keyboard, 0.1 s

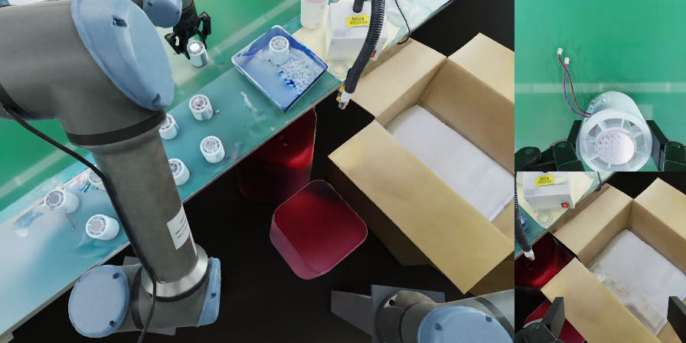R 403 338 269, 6 88 48, 99 -1 -11, 87. L -231 713 660, 0 100 0, 79 0 62, 57. Camera 763, -5 94 34, 100 6 0

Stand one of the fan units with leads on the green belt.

L> f1 x40
